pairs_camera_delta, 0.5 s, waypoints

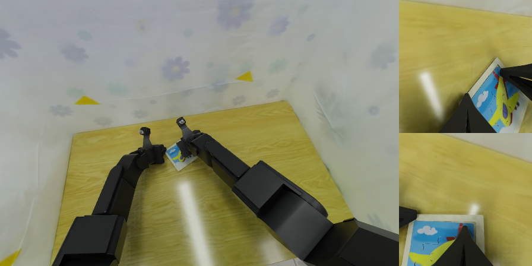R -66 39 736, -44 0 90, 79 -49 38, 0. L -144 68 724, 41 -17 90, 90 -9 -43, 0. Base. Camera 678, 1 -50 -87

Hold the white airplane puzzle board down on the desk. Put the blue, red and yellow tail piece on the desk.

R: position x=+0 y=-3 z=-1 rotation rx=+0.0 ry=+0.3 rz=+0.5 grip=+22 | L: position x=-3 y=+14 z=+3 rotation rx=-1.6 ry=-0.3 rz=-0.2 | base forward=+0 left=+0 turn_left=+0.0
